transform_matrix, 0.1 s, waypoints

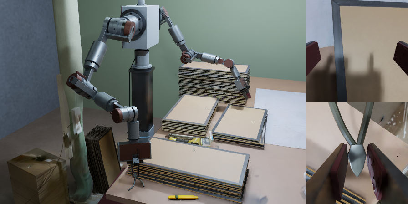R 238 -815 102, 8 -15 -99, -88 -47 0, 19. L 734 382 137, 53 -27 -80, -24 -96 16, 83. Base. Camera 680 -1999 925, -27 90 -34, 96 29 0
right matrix: 0.460 -0.884 0.077 0.238 -0.871 -0.467 -0.152 -0.815 0.170 0.002 -0.985 0.102; gripper: 0.019
left matrix: 0.809 -0.243 0.535 0.734 -0.111 -0.957 -0.267 0.382 0.577 0.156 -0.802 0.137; gripper: 0.083
base: 0.000 0.000 0.000

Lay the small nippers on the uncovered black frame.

right matrix: 0.451 -0.889 0.075 0.238 -0.877 -0.457 -0.148 -0.815 0.166 0.001 -0.986 0.119; gripper: 0.000
left matrix: 0.812 -0.235 0.535 0.734 -0.107 -0.960 -0.260 0.383 0.574 0.154 -0.804 0.137; gripper: 0.084
base: 0.000 0.000 -0.001
